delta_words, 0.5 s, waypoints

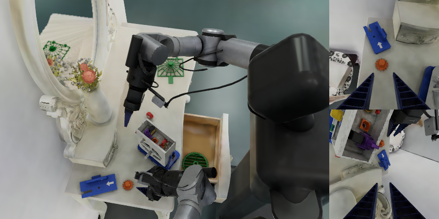R -134 864 434, -23 81 -54, -8 -57 -82, 26. L -97 1034 264, -77 61 19, 16 -10 98, 40. Camera 1124, 0 87 49, 100 0 0

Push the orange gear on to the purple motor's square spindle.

R left 1 down 2 near 2 cw 1 tipright 1 close 1 L left 10 down 41 near 1 tipnear 3 cw 4 tipleft 8 open 1
